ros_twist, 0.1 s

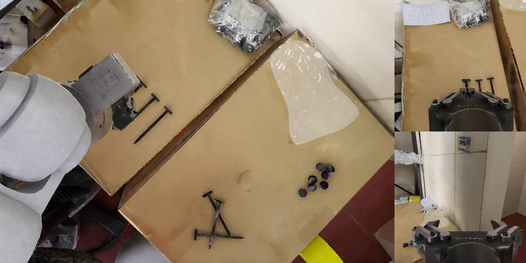R 420 -334 205, 93 27 -25, 27 -96 0, 102. L 632 178 72, 20 -27 -94, -79 -61 0, 3. Camera 596 150 729, -5 -12 -99, 1 -99 12

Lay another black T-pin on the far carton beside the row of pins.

right_twist: {linear: {x: 0.000, y: 0.000, z: 0.000}, angular: {x: 0.00, y: 0.00, z: 0.00}}
right_gripper: {position: 0.102}
left_twist: {linear: {x: 0.040, y: 0.026, z: -0.117}, angular: {x: -0.01, y: -0.01, z: 0.13}}
left_gripper: {position: 0.000}
